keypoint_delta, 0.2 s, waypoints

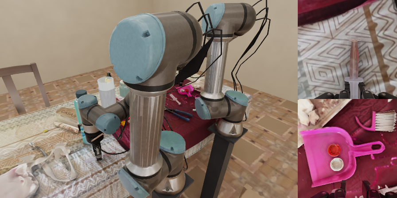R 239 593 1249, 0 100 0, -3 0 -100, 30. L -238 668 604, 0 100 0, 36 -1 -93, 16. Camera 688, 0 50 86, 100 0 0

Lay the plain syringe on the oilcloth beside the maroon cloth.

R500500500500500495500500504 L500503501494500514505500485
